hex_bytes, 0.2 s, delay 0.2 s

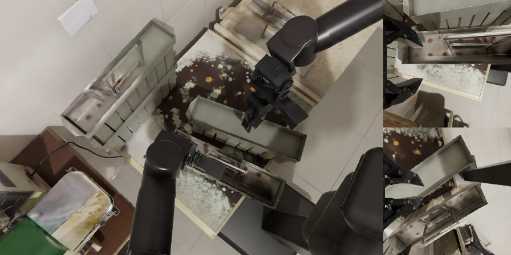R 199 805 225, -5 96 -29, -83 -20 -53, 26. L -32 853 117, -1 100 1, -45 1 -89, 80. Camera 1065, 0 96 27, 100 0 0

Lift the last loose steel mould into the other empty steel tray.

8F08238828B1887729BFE800800800800800800C47
